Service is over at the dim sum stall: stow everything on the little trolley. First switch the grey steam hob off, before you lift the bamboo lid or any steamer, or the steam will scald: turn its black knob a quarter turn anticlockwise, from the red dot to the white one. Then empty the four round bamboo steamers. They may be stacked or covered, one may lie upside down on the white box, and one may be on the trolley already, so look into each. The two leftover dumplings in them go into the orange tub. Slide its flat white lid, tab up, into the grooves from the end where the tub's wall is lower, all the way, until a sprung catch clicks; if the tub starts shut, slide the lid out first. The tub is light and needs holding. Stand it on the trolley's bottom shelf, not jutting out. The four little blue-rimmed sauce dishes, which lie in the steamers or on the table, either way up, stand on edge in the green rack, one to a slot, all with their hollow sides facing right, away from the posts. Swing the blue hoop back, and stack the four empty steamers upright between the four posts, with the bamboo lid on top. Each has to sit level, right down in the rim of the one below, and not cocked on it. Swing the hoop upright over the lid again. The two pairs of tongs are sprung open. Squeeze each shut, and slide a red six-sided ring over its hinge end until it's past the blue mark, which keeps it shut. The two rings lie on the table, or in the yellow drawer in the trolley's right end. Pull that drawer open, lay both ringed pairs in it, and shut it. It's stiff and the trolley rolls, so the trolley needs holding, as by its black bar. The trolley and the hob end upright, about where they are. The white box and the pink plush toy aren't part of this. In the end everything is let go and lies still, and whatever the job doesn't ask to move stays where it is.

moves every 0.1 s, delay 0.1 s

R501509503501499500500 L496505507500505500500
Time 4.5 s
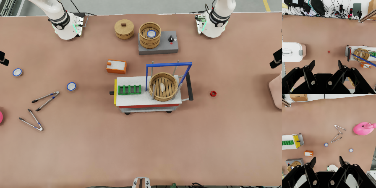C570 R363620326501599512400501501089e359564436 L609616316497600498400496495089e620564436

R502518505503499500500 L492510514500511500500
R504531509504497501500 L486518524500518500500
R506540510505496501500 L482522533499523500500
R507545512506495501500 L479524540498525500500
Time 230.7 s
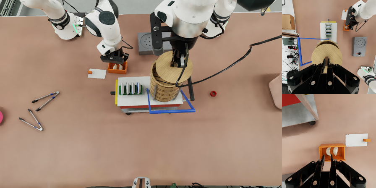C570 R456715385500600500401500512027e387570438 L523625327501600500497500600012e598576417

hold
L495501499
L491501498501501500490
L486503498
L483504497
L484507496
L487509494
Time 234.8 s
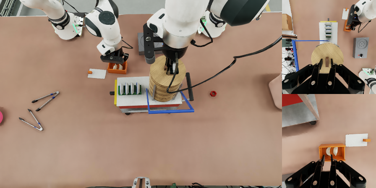C570 R456715385500600500401500512027e387570438 L519633325502600501497499600037e596578414

L500494503
L500494503
L500494503
L500494503
L500495504
L500496503
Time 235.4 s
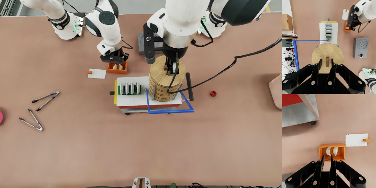C570 R456715385500600500401500512027e387570438 L519633325501600501497499600039e596578414

L500498503
L500490503
L500482502
L503475493498500500500
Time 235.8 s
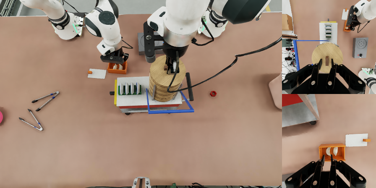C570 R456715385500600500401500512027e387570438 L519631326502600501497499600039e596578414

L505472483496500500500
L508484470494501500500
L511498460492501500500
L513511454491502499500
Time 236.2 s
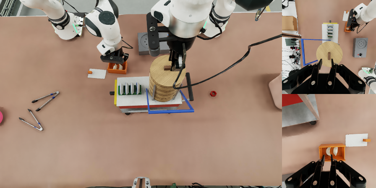C570 R456715385500600500401500512027e387570438 L521623323501600498496502600039e596579413

L513518450491502500500
L513519450490502500500
L515517451490502499500
L516516452490502499522
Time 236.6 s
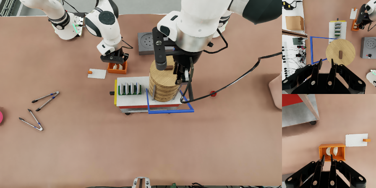C570 R456715385500600500401500512027e387570438 L525626310500599490495510599039e596581410

L516515454490503499522
L516515454490503499522
L517516454490503499508
L513513467492502498500
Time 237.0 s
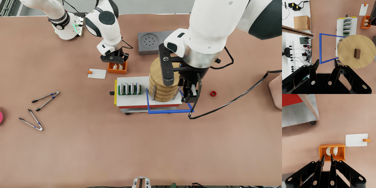C570 R456715385500600500401500512027e387570438 L529630297500598481495519598062e597583407

L509519474494502498500
L506522480495502498500
L505520484496503498500
L505522487496502498500
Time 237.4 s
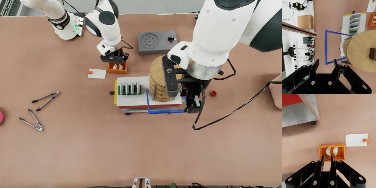C570 R456715385500600500401500512027e387570438 L531634290500597477495523597061e597585405

L505520489497502498500
L505519490497502498500
L505517491498502498500
L505515492497502498500
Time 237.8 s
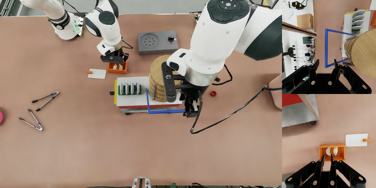C570 R456715385500600500401500512027e387570438 L531639288500597477496523597061e598585404

L505514492497502498500
L505514492497502499500
L505514493498502499500
L505512493498501498500
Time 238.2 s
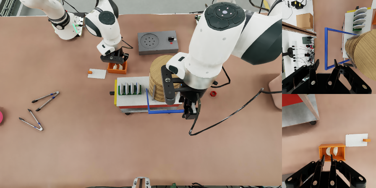C570 R456715385500600500401500512027e387570438 L531642287500597476496524597061e598586404

L505510494498501498500
L504507494498502499500
L504505494497502499500
L504504494497502499500
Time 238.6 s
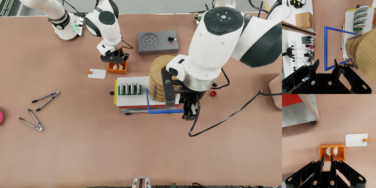C570 R456715385500600500401500512027e387570438 L531644287500597477496523597061e598586403

L504505495498502498500
L504504497
L503502498
hold
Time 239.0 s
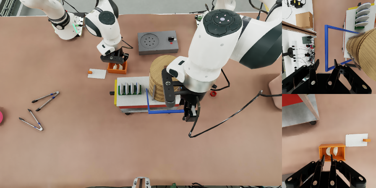C570 R456715385500600500401500512027e387570438 L532645286500597475497525597062e598586403

hold
hold
hold
hold
L500499501500499500460
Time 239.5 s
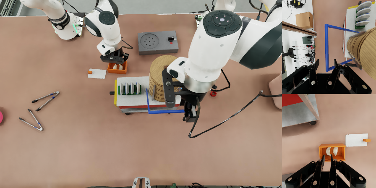C570 R456715385500600500401500512027e387570438 L532645285501597475498525597062e598586403

L500499501500499500460
L500499501500499500460
L500499501500499500460
L500499501500499500473
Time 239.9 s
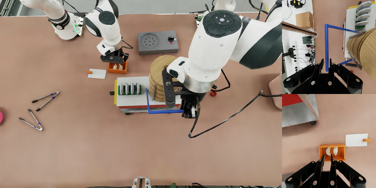C570 R456715385500600500401500512027e387570438 L532645285501597475498525597024e598586403

L500499501500499500479
L500499500499499501487
L500499500499499501487
L500499500499499501487
hold
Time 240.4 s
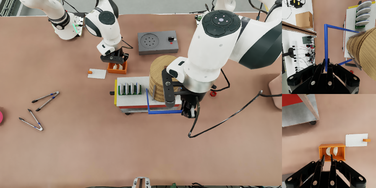C570 R456715385500600500401500512027e387570438 L532645285501597475498525597013e598586403

hold
hold
hold
hold
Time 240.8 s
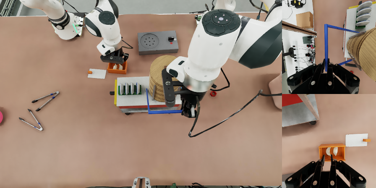C570 R456715385500600500401500512027e387570438 L532645285501597474498526597013e598585404

hold
L500494506
L500489513
L500481524
